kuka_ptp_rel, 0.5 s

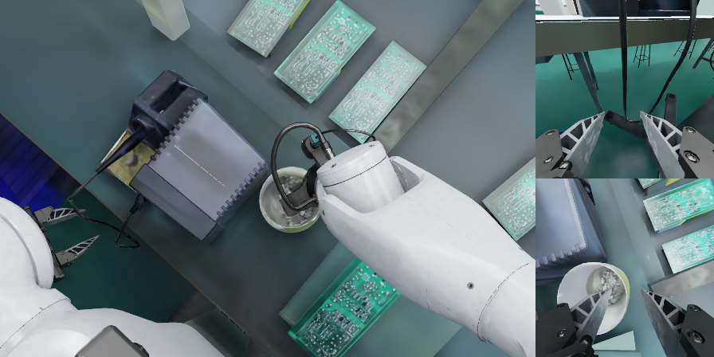R joints 16 -74 -41 -108 112 34 -13, 333 45 99, 10 25 -96, 94 -35 0, 42. L joints 140 -95 -134 -73 -3 -40 -60, 29 316 -103, 80 -25 -54, -30 -95 -1, 52. Camera 167 -5 967, 14 12 -98, 66 -75 0

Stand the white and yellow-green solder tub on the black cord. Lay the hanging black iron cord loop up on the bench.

R: PTP_REL {A1 -2.88, A2 -1.29, A3 -1.02, A4 2.10, A5 -1.52, A6 -1.56, A7 -0.27}
R: GRIP(41.7)
L: PTP_REL {A1 -2.77, A2 0.05, A3 0.74, A4 2.02, A5 2.82, A6 -0.01, A7 2.05}
L: GRIP(51.3)
